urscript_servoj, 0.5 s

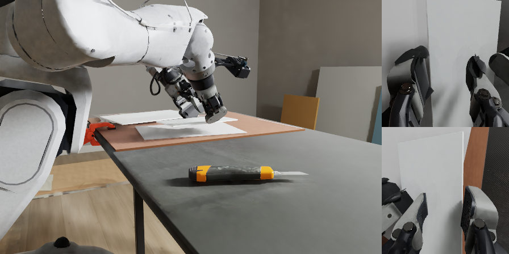R joints -85 -72 57 -108 -50 32 49, 365 -23 68, 49 43 -76, 6 -89 -46, 39. L joints 93 -79 -62 -109 55 30 -46, 356 54 66, 53 -36 -77, 7 -89 46, 39. Camera -36 -768 189, 41 90 -18, 91 -41 -1
servoj([-1.4906, -1.2637, 0.9944, -1.8891, -0.8745, 0.5526, 0.8585]) # right
rq_move(172) # right
servoj([1.6174, -1.3871, -1.0738, -1.8960, 0.9519, 0.5292, -0.8000]) # left
rq_move(173) # left

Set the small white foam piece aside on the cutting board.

servoj([-1.7179, -1.1503, 1.1753, -2.0559, -0.7768, 0.5390, 0.7738]) # right
rq_move(179) # right
servoj([1.5168, -1.4968, -0.9006, -1.7914, 1.0162, 0.5183, -0.8217]) # left
rq_move(179) # left
